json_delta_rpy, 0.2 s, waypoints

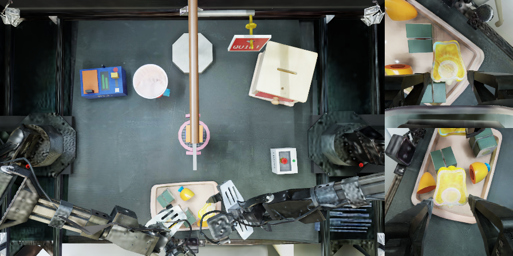R -190 -62 92, -25 59 -77, 92 39 0, 46. L -220 80 72, -10 -7 -99, -61 79 1, 48. Camera 19 -3 861, 4 0 -100, 0 -100 0

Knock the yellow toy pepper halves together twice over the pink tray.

{"right": {"position": {"x": 0.1, "y": -0.1, "z": -0.2}, "grip": 0.01}, "left": {"position": {"x": -0.1, "y": 1.5, "z": -7.4}, "rotation": {"roll": -0.2, "pitch": 0.1, "yaw": -0.1}, "grip": 0.09}}
